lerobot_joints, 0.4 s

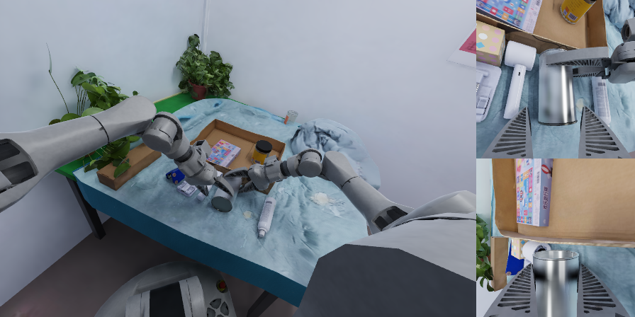R joints -68 -54 -1 -80 132 -56 -33, 391 -296 46, 47 52 -71, -44 -56 -70, 82. L joints 12 10 67 -68 -109 62 29, 326 -211 77, 0 -56 -83, -54 -70 47, 97. Base. Head -24 41. Camera -109 0 632, 68 -40 -61, -35 -91 20
{"right_j1.pos": -67.9, "right_j2.pos": -53.5, "right_j3.pos": -1.5, "right_j4.pos": -80.1, "right_j5.pos": 132.4, "right_j6.pos": -56.1, "right_j7.pos": -33.3, "right_grip.pos": 68, "left_j1.pos": 11.8, "left_j2.pos": 9.5, "left_j3.pos": 67.3, "left_j4.pos": -68.0, "left_j5.pos": -108.9, "left_j6.pos": 62.1, "left_j7.pos": 28.7, "left_grip.pos": 81, "forward.pos": 0.0, "left.pos": 0.0, "turn_left.pos": 0.0, "pan.pos": -24.1, "tilt.pos": 41.1}

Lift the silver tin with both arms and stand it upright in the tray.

{"right_j1.pos": -67.9, "right_j2.pos": -53.5, "right_j3.pos": -1.5, "right_j4.pos": -80.1, "right_j5.pos": 132.4, "right_j6.pos": -56.2, "right_j7.pos": -33.3, "right_grip.pos": 60, "left_j1.pos": 11.9, "left_j2.pos": 6.7, "left_j3.pos": 69.2, "left_j4.pos": -63.9, "left_j5.pos": -105.1, "left_j6.pos": 60.5, "left_j7.pos": 24.4, "left_grip.pos": 80, "forward.pos": -0.1, "left.pos": 0.0, "turn_left.pos": 0.0, "pan.pos": -24.1, "tilt.pos": 41.0}
